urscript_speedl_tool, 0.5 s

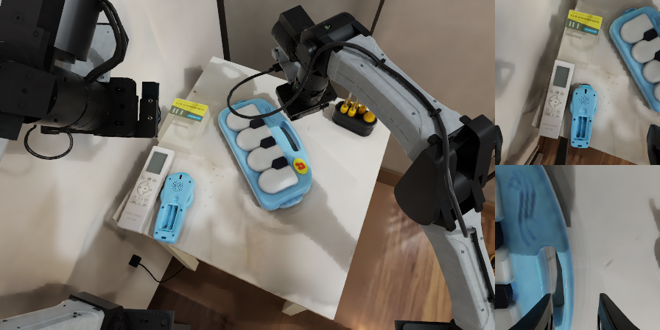R 94 622 416, -7 99 15, 92 0 40, 31. L -186 403 271, 3 88 46, 100 -1 -6, 98. Camera 709, -2 90 43, 100 2 0

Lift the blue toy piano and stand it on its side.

speedl(in_tool([-0.001, 0.000, 0.000, 0.00, 0.01, -0.01]), a=5) # right
rq_move(177) # right
speedl(in_tool([0.000, 0.000, 0.000, 0.00, 0.00, 0.00]), a=5) # left
rq_move(0) # left
